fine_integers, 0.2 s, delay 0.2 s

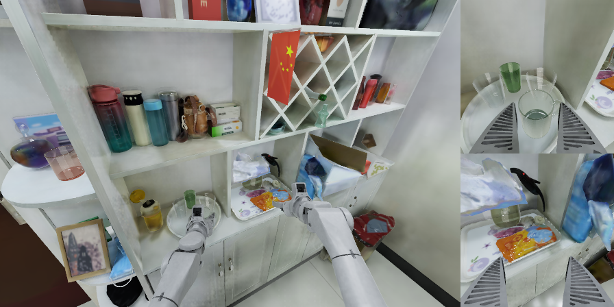R 522 -242 143, 77 -3 -64, -2 -100 2, 119. L 496 150 89, 85 3 -53, 4 -100 0, 84. Base. Camera -104 27 788, 86 0 -51, 0 -100 0
52168,-24161,14315,28189,-109,13171,11914,49592,14989,8932,-27290,-516,-15194,8351,0,0,0

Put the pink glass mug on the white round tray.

52169,-24160,14323,28190,-108,13170,11914,44418,14818,12313,-27303,-562,-15278,8498,0,1,-1
